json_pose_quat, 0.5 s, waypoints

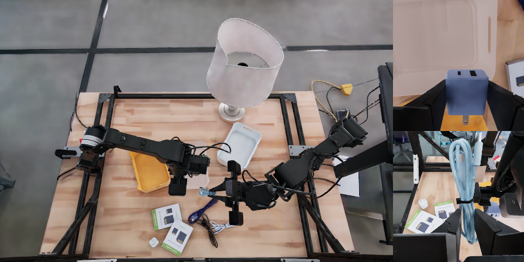R -167 -44 271, 4 88 -47, 100 -3 4, 12. L -66 71 119, 0 -2 -100, -100 5 0, 38. Camera -313 4 1036, 43 0 -90, 0 -100 0
{"right": {"position": [-0.167, -0.044, 0.271], "rotation": [0.346, -0.609, -0.606, -0.379], "gripper": 0.012}, "left": {"position": [-0.066, 0.071, 0.119], "rotation": [0.006, 0.690, -0.724, 0.006], "gripper": 0.038}}

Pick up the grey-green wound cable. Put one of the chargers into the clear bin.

{"right": {"position": [-0.204, -0.009, 0.158], "rotation": [0.476, -0.528, -0.528, -0.465], "gripper": 0.000}, "left": {"position": [-0.037, 0.021, 0.040], "rotation": [0.005, 0.722, -0.692, 0.006], "gripper": 0.000}}
